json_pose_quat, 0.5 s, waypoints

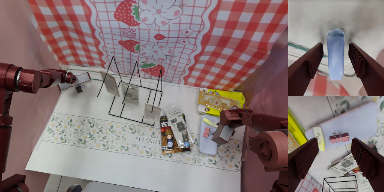R 423 -349 119, 11 7 -99, -91 40 -7, 48. L 605 411 36, 35 22 -91, -52 85 0, 40. Camera 85 -44 1146, 41 6 -91, 14 -99 0
{"right": {"position": [0.423, -0.349, 0.119], "rotation": [0.066, -0.546, 0.835, 0.001], "gripper": 0.048}, "left": {"position": [0.605, 0.411, 0.036], "rotation": [0.201, -0.266, 0.941, 0.058], "gripper": 0.040}}

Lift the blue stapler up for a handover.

{"left": {"rotation": [0.200, -0.265, 0.941, 0.058], "gripper": 0.014}}
